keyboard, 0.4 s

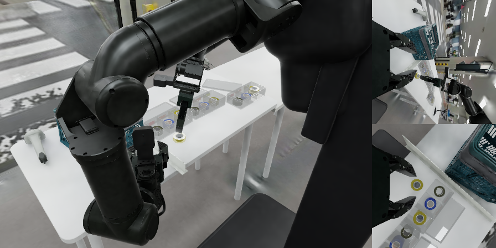R -25 649 896, -17 98 3, 13 0 99, 71. L -119 535 639, -15 26 95, 99 -1 15, 61. Camera 709, 0 58 82, 100 0 0

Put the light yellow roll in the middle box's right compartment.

R> f2 s3 L> x1
